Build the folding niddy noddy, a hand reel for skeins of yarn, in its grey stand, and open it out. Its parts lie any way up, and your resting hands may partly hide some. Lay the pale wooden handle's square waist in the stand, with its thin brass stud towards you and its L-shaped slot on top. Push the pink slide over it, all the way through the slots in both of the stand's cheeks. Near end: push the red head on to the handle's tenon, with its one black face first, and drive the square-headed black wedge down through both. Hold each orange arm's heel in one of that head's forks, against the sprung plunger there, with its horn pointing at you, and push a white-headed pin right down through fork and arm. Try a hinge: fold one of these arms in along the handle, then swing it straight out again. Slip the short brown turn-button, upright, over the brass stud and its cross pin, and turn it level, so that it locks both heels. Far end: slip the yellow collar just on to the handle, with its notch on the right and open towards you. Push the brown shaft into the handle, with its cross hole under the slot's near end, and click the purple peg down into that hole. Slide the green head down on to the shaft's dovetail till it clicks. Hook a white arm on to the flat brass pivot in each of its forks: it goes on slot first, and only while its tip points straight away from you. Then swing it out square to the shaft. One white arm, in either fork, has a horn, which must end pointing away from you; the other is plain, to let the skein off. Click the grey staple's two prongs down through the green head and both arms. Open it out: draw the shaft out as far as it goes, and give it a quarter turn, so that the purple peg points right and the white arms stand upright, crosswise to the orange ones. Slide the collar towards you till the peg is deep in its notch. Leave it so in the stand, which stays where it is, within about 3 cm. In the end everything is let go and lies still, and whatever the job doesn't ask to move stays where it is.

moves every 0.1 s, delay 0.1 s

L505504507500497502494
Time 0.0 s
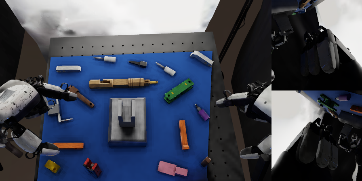C563 R559652306413543476537525410097 L462643305592536486526470592094

L512508514500494505494
R501499502 L520510521499491506484
L527512522497490506486
L529512520495490506481
L529510519494491505487
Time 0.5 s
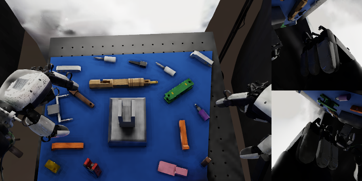C563 R559652306413543476537525410097 L464648316586550501515472595079

L529509518494493504483
L529508518494494504488
L527508521494494505485
L526507524493494505489
L528506526493494506488
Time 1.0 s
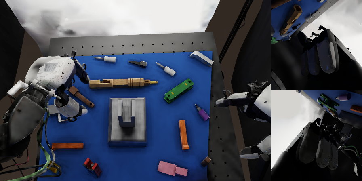C563 R559652306413543476536525410097 L471653327577563508503483599055

L529506528492494507493
L530505526492495507500
L530504525492496506500
L525506519494497505500
L521509514496497503500
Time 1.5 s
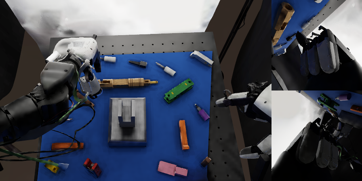C563 R559652307413543477536525410097 L478656339566575506495496600047

L514508506498499502500
L509504501
L505502499
L502501499
L502501499
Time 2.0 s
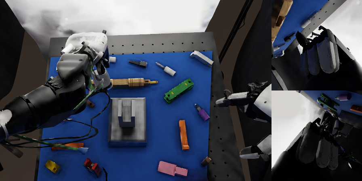C563 R559652307413543477536525410097 L482657343564576506493498600047

L502501498
L502501498
L502500499
hold
hold
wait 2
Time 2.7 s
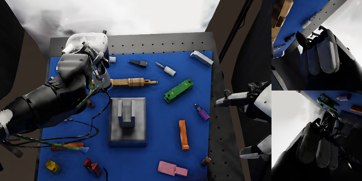C563 R559652307413543477536525410097 L483657342564576506493498600047

hold
L501511498
L502522495499501500500
L502526494498502501494
L502523495499502501494
L501517498
L501514499
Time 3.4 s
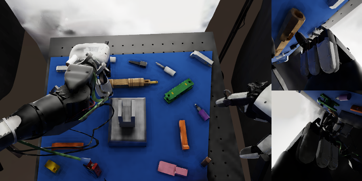C563 R559652307413543477536525410097 L483666341564577504494499600043

L501507500500500500460
L501504499499500500460
L500502500499500500474
L500501500500500500481
L501501500500500500481
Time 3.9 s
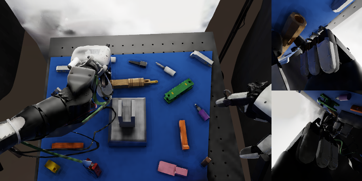C563 R559652307413543477536525410097 L483668341564577504494499600023

L500501499500501500481
L500488500
L498476500
L500471500
L499470503
L498482503
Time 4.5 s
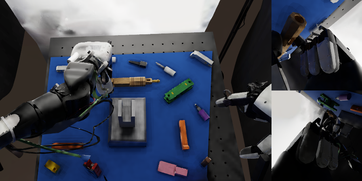C563 R559652307413543477536525410097 L484662340563577502497501600023

L499491502
L499497501
L499498501
L499498501
L499498501
L499498501
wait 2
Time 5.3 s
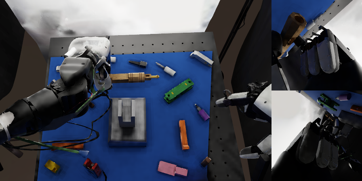C563 R559652307413543477536525410097 L483659340564577503496500600023

hold
hold
L505499503502505499490
L509498507504511498490
L517493509505519496490
L520489510506525496490
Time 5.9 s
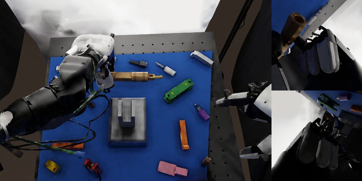C563 R559652307413543477536525410097 L487658342565576499506496600023

L523486507506528496490
L524485504506529497490
L522483499505529498490
L521481496504528497490
L519480491502529499490
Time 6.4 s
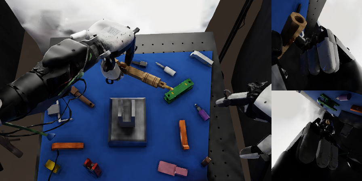C563 R559652307413543477536525410097 L496651344563574476550485585023

L514482489504531504490
L511480484502530503490
L510480481500529502490
L505480477499530504490
L502481475499530505490
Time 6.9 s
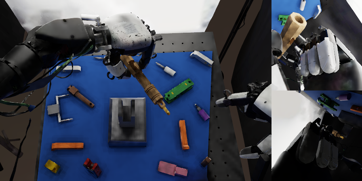C563 R559652307413543477536525410097 L502642336541577451586486550023

L498481473498529506490
L495482472497528507490
L493487476497524507490
L493491480497520506490
L496503488498512504490
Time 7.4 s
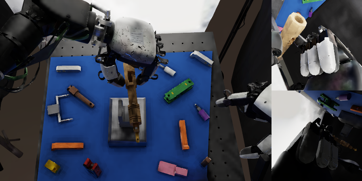C563 R559652307413543477536525410097 L499634324506577437600498508023

L499513493498505502490
L501511497
L500507498
L501502499
hold
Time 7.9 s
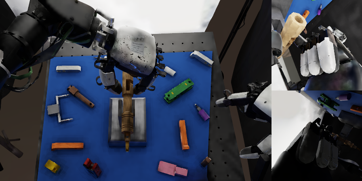C563 R559652307413543477536525410097 L498637321499576435600501500023

hold
L499502500503500500490
L497504501507500500490
L496505499508500500490
L494506498508500500490
L496507499504499500490
